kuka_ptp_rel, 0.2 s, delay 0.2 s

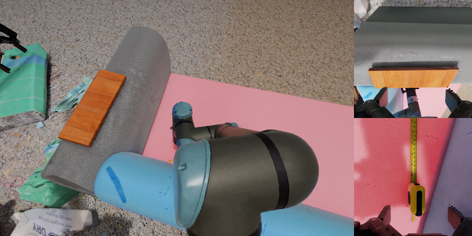R joints 112 -33 92 -138 -88 -80, 503 62 96, -19 -4 -98, -95 -22 20, 87. L joints 122 -55 61 -73 -121 130, 542 636 534, -1 -62 -79, 100 0 -1, 87. Camera 196 6 1024, 46 11 -88, 24 -97 0

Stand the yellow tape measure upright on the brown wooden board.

L: GRIP(87.2)
